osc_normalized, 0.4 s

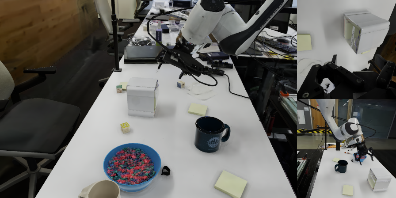R 606 -93 208, 33 -44 -84, 92 -5 39, 89. Camera 611 794 602, 8 -86 -51, -100 -9 0

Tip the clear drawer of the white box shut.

done
